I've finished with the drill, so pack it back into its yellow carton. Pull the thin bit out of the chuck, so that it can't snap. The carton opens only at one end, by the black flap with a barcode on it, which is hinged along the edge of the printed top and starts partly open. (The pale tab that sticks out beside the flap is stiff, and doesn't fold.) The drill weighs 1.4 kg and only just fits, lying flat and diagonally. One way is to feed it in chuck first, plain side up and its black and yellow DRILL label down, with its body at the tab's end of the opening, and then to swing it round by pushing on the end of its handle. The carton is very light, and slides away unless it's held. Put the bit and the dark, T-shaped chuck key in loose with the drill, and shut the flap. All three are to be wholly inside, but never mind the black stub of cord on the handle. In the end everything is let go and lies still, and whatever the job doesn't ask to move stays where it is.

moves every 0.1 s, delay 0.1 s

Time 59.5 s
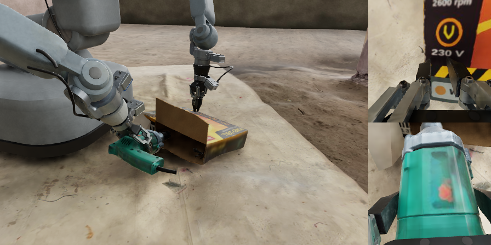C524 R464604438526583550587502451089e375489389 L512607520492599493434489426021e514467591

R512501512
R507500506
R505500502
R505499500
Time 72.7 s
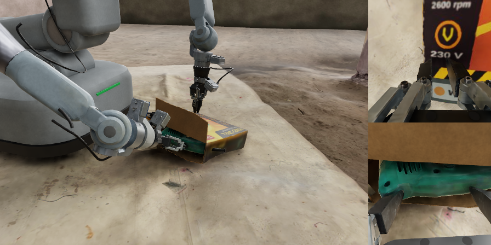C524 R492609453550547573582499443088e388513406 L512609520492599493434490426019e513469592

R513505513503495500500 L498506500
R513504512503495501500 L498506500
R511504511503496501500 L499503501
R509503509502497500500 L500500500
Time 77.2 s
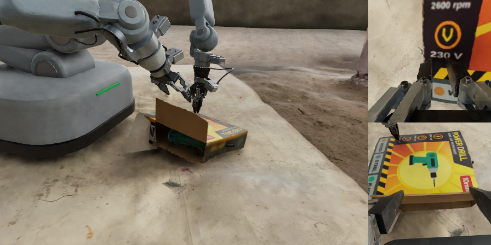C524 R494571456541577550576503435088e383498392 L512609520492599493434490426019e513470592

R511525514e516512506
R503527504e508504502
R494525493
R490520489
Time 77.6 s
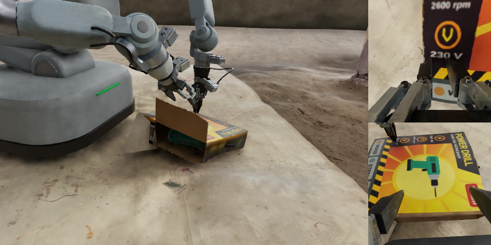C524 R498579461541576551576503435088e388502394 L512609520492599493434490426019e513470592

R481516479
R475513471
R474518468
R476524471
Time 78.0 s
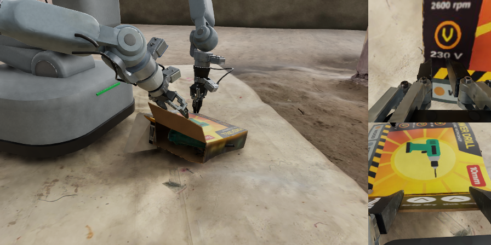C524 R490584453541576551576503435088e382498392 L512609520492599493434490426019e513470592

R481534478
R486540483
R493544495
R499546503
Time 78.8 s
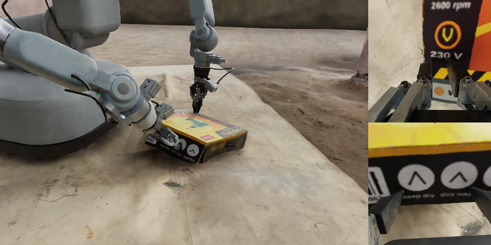C524 R486610450540576550576503435088e383506399 L512609520492599493434490426019e513470592

R508504506
R506503505
R503502502
R502501501
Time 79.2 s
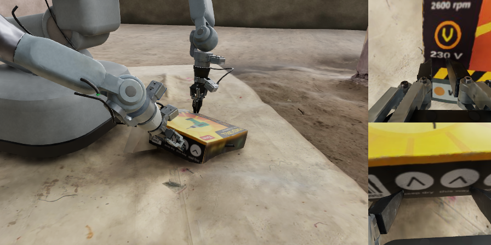C524 R489613454540576550576503435088e386509401 L512609520492599493434490426019e513470592

hold
hold
R501501501
R502501502
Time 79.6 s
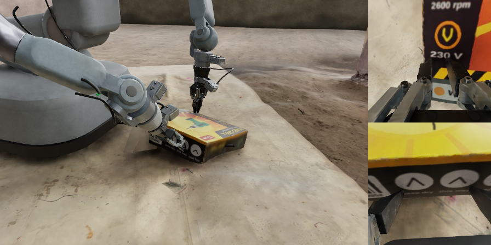C524 R490613454541576550576503435088e387509401 L512609520492599493434490426019e513470592

R502501503
R503501504
R500500500
R500500500
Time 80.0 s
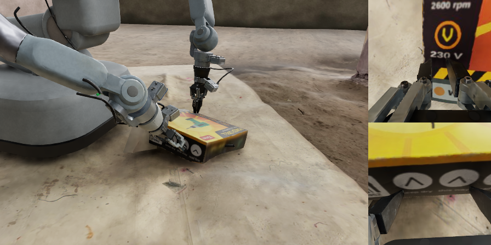C524 R490613454540577550576503435088e387510402 L512609520492599493434490426019e513470592

hold
hold
hold
R496496496 L499495500
R492492492 L499489500
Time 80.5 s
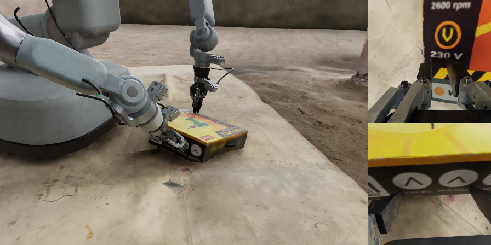C524 R490613454541577550576502435088e386509401 L512609520492599493434490426019e513469593

R485483482 L500483500
R482475477 L502480499e505479500
R482466475499500500506 L500480503499500500512e505476501
R484459480499500500506 L499481509500501500512
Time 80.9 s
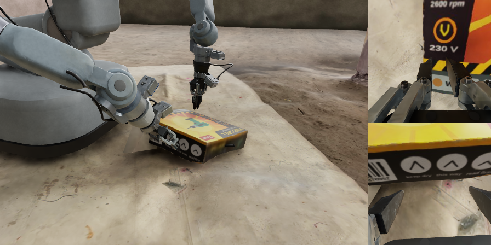C524 R484606446540577550575503434088e381501396 L511603520492599493434489426021e513465595

R484455482500499500511 L495475521500501500536
R484454481500499499508 L494467529500501500530
R489466485500500499507 L492461535500500500540e483465537
R493478492 L491459534500500500537e479463537
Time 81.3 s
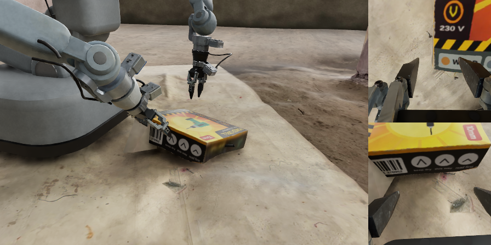C524 R478591438540577550575503434098e375488388 L510595528492599493434490426054e511457602

R496490498 L492468526500501500538
R499496499 L494478516499501500523
L496489506499501500511
L498496501e502491498
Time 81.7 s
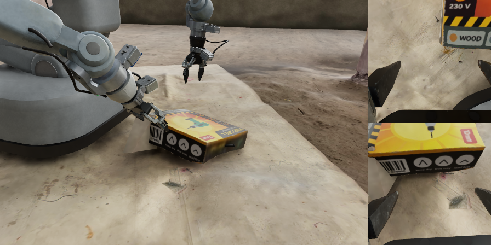C524 R476586437540577550575503434101e373483386 L508583540492599493434490426099e504447614

L499498499e505493494
L501498500
hold
hold
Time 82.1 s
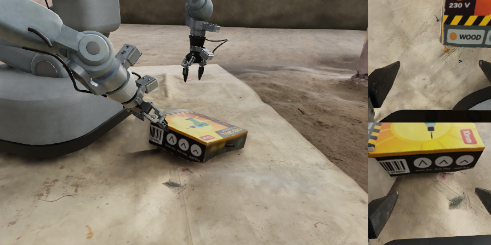C524 R476586436541577550575503434101e373482386 L508582540492599493433490426100e504445613

hold
hold
hold
hold
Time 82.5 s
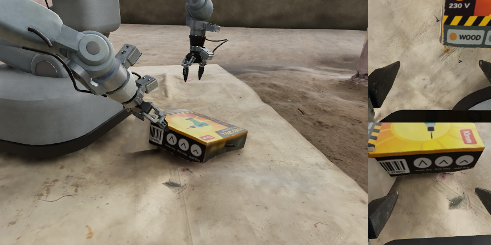C524 R476586436541577550575503434101e373482386 L508582540492599493433490426100e504445613

hold
hold
hold
hold
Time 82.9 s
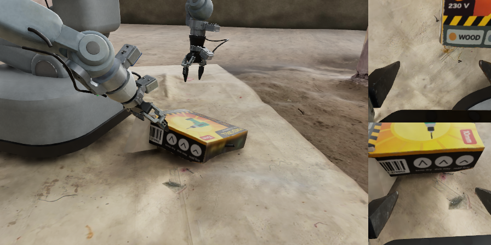C524 R476586436541577550575503434101e373482386 L508582540492599493433490426100e504445613

hold
hold
hold
hold
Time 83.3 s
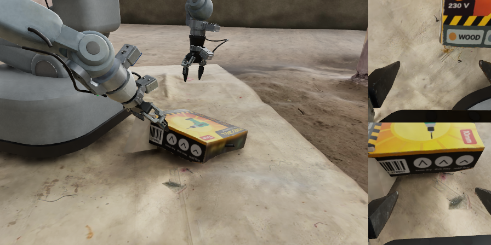C524 R476586436541577550575503434101e373482386 L508582540492599493433489426100e504445613

done
